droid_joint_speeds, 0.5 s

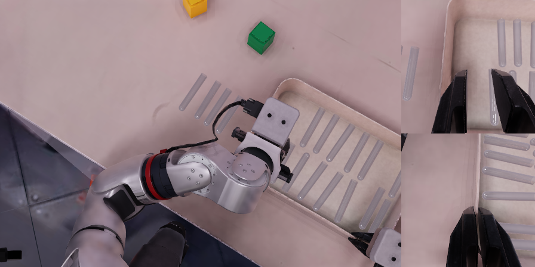R joints -25 -64 24 -2 25 0 70, 246 -128 43, 5 76 -65, 99 4 13, 4. L joints -43 25 -29 -21 -104 42 92, 319 50 67, 67 -6 -74, 2 -100 9, 23. Camera 70 41 922, 22 13 -97, 49 -87 0

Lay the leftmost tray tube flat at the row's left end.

[0.00, 0.00, 0.00, 0.00, 0.00, 0.00, 0.00, 1.00, -0.05, -0.02, -0.24, 0.05, 0.05, -0.22, -0.04, 0.72]
